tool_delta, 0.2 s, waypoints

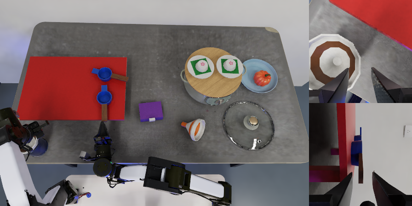R -180 869 262, -12 1 99, 0 -100 1, 25. L -436 839 213, -18 94 28, 84 0 54, 29. Camera 993, 3 92 38, 100 -3 0

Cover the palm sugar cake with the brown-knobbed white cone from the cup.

R497500491500498499500 L500500513498500505499
